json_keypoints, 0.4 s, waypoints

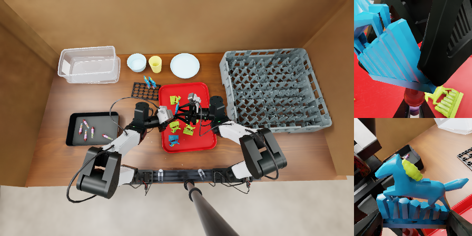R 296 16 159, 15 97 -18, 83 -22 -51, 54. L 279 35 121, 27 -89 -37, -96 -29 1, 9. Camera 29 30 895, 31 -1 -95, -2 -100 0
{"right": {"points": [277.6, -100.8, 180.6, 265.3, 24.1, 178.1, 326.6, 7.6, 140.7]}, "left": {"points": [247.2, 142.1, 164.9, 265.2, 31.0, 120.6, 293.4, 39.6, 120.4]}}

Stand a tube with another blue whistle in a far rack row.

{"right": {"points": [277.2, -100.8, 180.7, 271.2, 22.6, 174.6, 321.0, 9.0, 144.3]}, "left": {"points": [255.5, 141.0, 166.9, 277.8, 31.2, 122.2, 300.8, 38.7, 121.8]}}
